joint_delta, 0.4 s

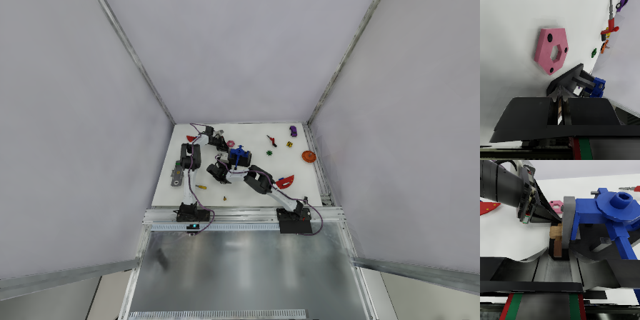R joints 63 143 97 3 70 40, 377 111 30, 95 -19 -24, -20 -98 1, 45. L joints -8 144 110 -35 51 -22, 475 99 23, 12 -80 -59, 1 -59 81, 0. Camera -146 2 970, 49 1 -87, -1 -100 -2

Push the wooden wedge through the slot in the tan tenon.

R523485493458518537499 L514470512443505522501
